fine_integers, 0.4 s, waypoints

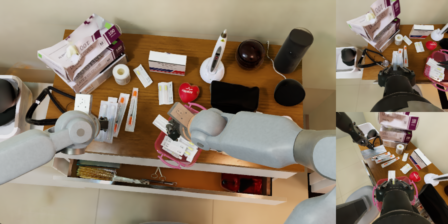R 440 3 107, 31 34 -89, 81 -58 6, 10. L 446 221 110, 38 -2 -93, -7 -100 0, 16. Camera 86 -5 1305, 31 1 -95, 3 -100 0
43970,343,10671,-25689,-13420,-6669,1050,44558,22060,11000,30691,-1045,6032,1645

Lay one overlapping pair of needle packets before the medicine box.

54445,6615,9639,-28024,-7010,-9163,0,44565,22060,11013,30696,-1034,6049,0
